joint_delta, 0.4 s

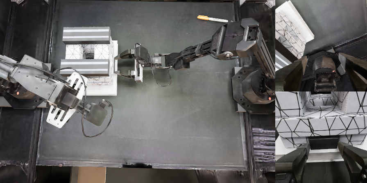R joints -15 39 24 -20 -55 9, 84 106 53, -3 99 -17, 100 3 -1, 55. L joints -25 -9 10 1 97 0, -109 214 256, 9 13 -99, -91 42 -2, 61. Camera -230 6 941, 23 1 -97, 2 -100 -1

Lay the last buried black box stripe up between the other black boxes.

R490479541501483491494 L500500500500500500501
